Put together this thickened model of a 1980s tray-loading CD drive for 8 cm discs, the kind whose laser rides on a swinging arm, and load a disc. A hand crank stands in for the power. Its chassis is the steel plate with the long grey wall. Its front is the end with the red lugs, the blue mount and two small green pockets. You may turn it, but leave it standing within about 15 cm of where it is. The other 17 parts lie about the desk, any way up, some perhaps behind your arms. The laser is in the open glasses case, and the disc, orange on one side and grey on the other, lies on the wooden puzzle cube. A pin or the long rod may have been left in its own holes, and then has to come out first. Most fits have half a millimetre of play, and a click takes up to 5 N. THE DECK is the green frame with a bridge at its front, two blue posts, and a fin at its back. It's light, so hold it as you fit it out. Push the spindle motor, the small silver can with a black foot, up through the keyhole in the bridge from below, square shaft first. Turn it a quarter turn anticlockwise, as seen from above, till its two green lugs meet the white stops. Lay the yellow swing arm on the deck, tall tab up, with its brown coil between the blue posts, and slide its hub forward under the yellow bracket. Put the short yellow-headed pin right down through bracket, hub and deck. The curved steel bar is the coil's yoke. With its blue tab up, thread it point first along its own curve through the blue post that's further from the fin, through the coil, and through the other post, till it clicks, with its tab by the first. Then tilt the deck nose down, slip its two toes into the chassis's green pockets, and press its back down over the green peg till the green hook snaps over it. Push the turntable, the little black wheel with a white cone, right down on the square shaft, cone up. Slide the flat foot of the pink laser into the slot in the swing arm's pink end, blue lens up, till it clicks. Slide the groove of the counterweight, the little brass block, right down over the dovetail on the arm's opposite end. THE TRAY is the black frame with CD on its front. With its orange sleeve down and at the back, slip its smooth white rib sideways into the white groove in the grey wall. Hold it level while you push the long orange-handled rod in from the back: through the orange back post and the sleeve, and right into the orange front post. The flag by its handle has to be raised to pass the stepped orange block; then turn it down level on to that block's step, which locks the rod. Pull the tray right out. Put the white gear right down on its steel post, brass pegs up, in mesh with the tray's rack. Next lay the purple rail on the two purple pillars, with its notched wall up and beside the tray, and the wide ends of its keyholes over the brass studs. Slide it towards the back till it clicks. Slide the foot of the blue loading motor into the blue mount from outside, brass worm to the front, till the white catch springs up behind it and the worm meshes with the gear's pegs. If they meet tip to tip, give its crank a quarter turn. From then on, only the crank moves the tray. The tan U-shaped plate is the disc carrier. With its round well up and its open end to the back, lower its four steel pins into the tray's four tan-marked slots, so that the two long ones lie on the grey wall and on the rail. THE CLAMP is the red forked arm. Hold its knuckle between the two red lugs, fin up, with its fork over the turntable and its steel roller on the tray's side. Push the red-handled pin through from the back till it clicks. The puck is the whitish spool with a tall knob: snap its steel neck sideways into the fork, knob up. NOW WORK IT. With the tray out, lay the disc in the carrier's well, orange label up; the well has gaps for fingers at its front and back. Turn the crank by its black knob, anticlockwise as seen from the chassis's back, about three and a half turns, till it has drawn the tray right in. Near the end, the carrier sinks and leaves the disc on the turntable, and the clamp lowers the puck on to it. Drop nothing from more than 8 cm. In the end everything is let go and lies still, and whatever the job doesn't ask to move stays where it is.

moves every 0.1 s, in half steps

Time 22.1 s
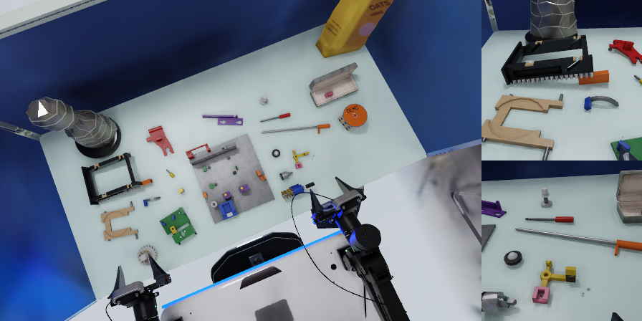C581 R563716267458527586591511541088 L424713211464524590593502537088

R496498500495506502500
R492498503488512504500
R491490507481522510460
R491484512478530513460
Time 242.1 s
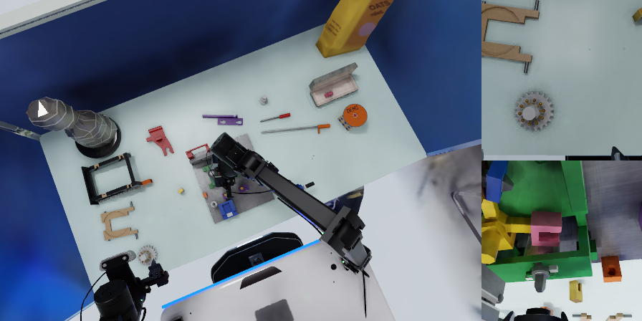C581 R478725276449586494513500401027 L434696212484588544594500535079

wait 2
R499506502
R499512502
R499512502
R500506500
hold
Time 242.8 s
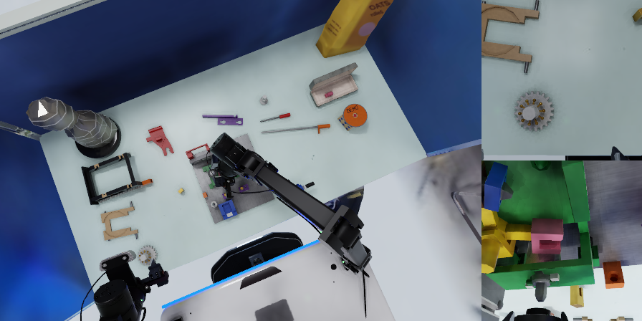C581 R478726276450586494513500401027 L434696212484588544594500535079

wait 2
R500506500
R500510500
R500514500
R499514502
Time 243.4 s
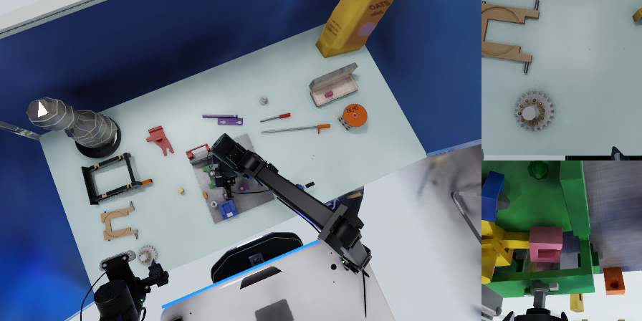C581 R478728276449586494513500401027 L434696212484588544594500535079

R499510502
R500504500
hold
hold
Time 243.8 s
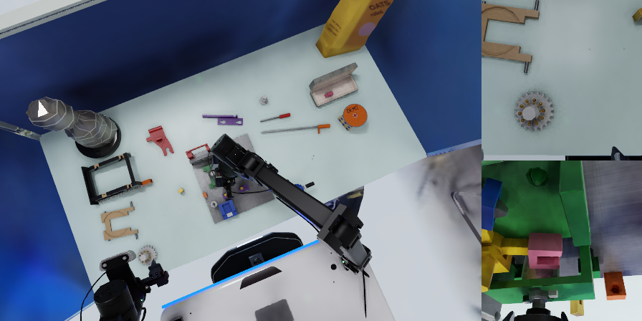C581 R478729276449586494513500401027 L434696212484588544594500535079

hold
hold
R498506499
R498510499
R502512501499500497490
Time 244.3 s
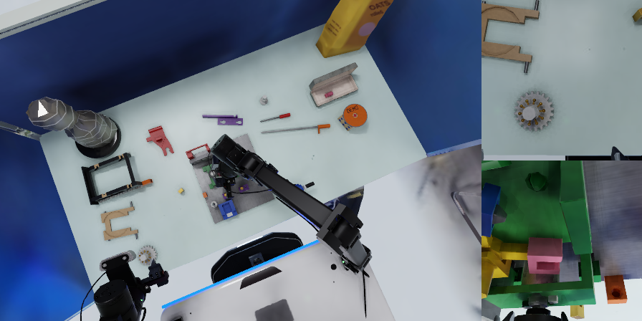C581 R478730276450586494513500401027 L434696212484588544594500535079

R506514500500500496490
R509514499498500493490
R507514498
R507514498
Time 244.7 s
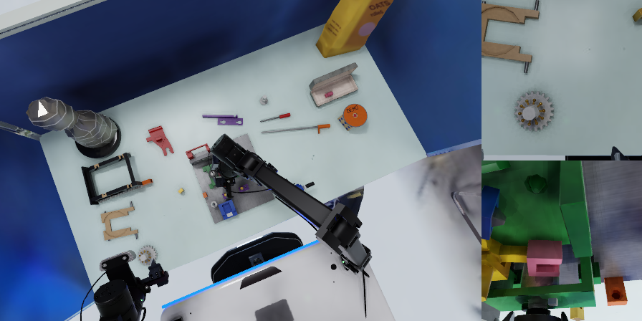C581 R478730276450586493513500401027 L434696212484588544594500535079

R507512498
R509512499
R507512498
R507512498
R507512498
R507512498
R504504501500500500490
R499496502501500503490
R499496502
hold
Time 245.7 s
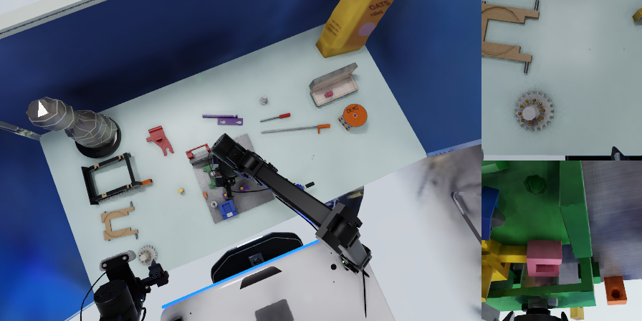C581 R478730276450586493513499401027 L434696212484588544594500535079

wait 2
R500498500502500501514
R499498502502500501510
R499498502502500501509
R496492499
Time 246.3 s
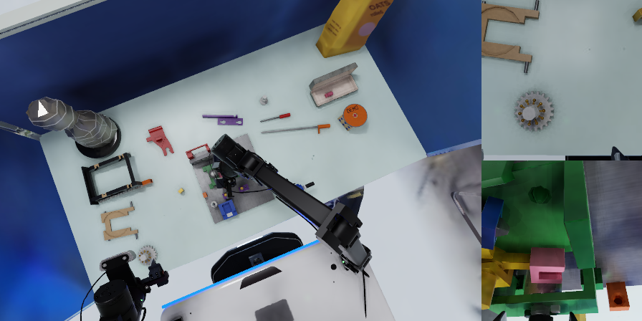C581 R479731276450587494512500401037 L434696212484588544594500535079

R496492499
R497494497
R501488498
R506482500497500501500
R519466501
R527454502
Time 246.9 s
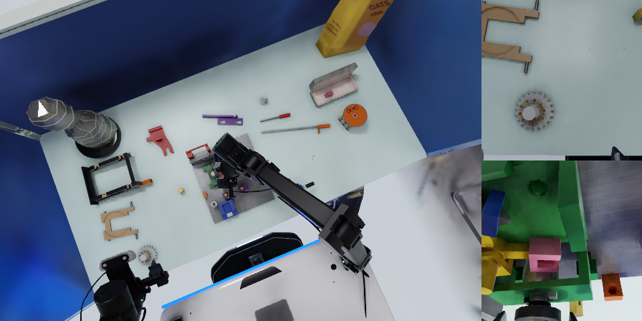C581 R480727276450586493512499401037 L434696212484588544594500535079

R528448505
R527450502
R518472498
R508486497
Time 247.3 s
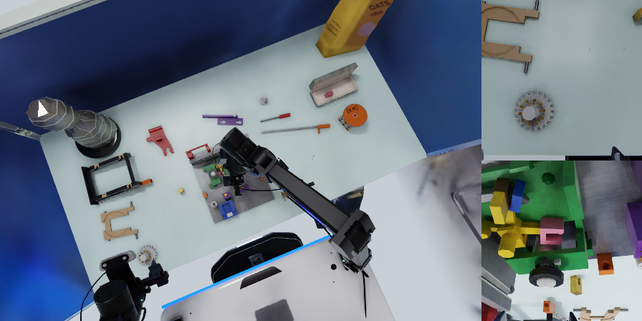C581 R484720277450586494512500401037 L434696212484588544594500535079

R501498496
R501498498
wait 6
R517498511504492495500
R534500522507486492500
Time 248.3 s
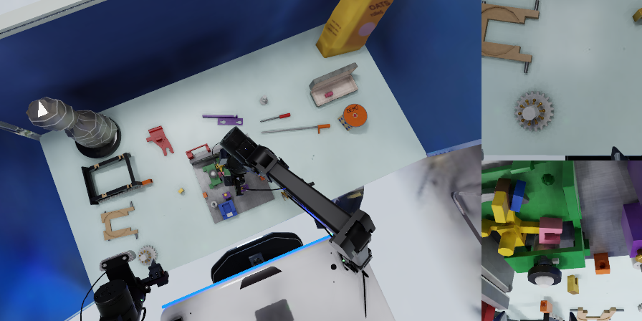C581 R486719278451587493515501401037 L434696212484588544594500535079

R555504534511478487500
R568512541514474486500
R558512533514476486500
R558512533514474486500
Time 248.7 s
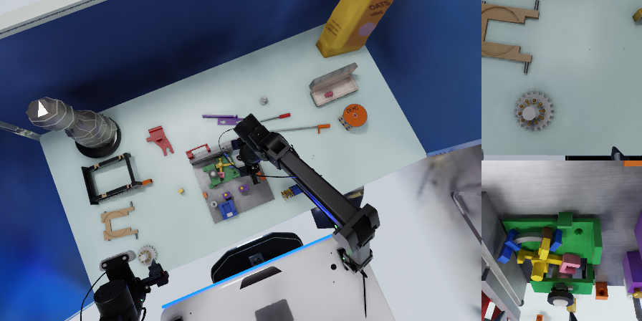C581 R496718285457590493529507405037 L434696212484588544594500535079

R561512537515472484500
R558514533512476485500
R562514535512476485500
R563512535515472484500
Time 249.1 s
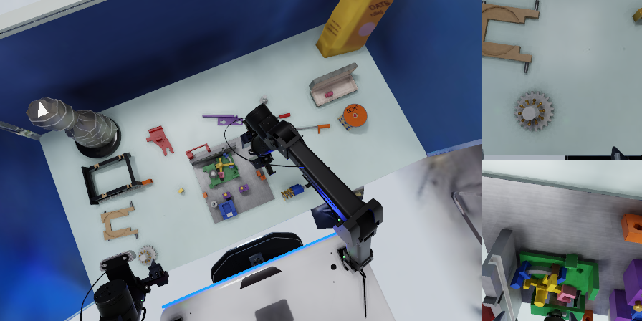C581 R505719290462593494542512410037 L434696212484588544594500535079

R556512533512476485500
R561512537512476485500
R565512538513472484500
R556510533512476485500
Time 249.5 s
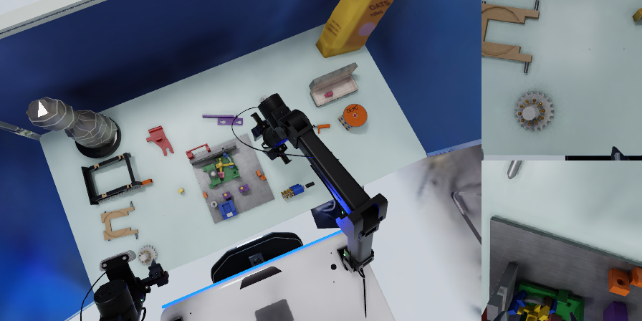C581 R517719298470595497558516420037 L434696212484588544594500535079

R560512534514476486500
R565512538515472484500
R558510533512476485500
R561510537513476484500
